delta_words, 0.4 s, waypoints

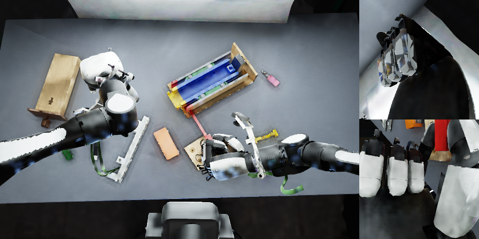R 72 823 186, -26 87 42, 86 2 50, 16, tips 39 92 67, 40 51 74, 25 72 4, 39 72 -9, 55 69 -26. L -172 737 315, 44 85 27, -50 -1 86, 74, tips 24 -120 73, 30 -23 76, 17 -69 6, 32 -69 -7, 46 -70 -20. Camera 867, -2 96 29, 100 2 0

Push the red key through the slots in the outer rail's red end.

R left 20 away 33 tipaway 0 close 16t500500500i500500500 L left 3 away 1 tipaway 0 open 5t500501500i500500500
